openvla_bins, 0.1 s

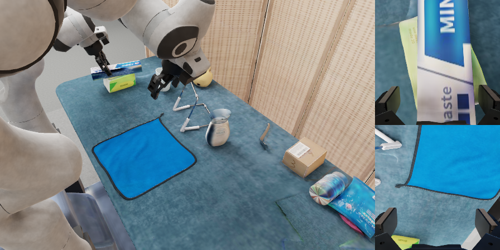R -72 -110 816, -31 52 79, -65 49 -58, 85. L -376 -265 1236, 32 63 70, 31 63 -71, 84. Camera 698, 0 -76 -65

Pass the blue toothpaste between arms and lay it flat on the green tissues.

128 128 128 128 128 128 255 126 118 119 128 128 128 254
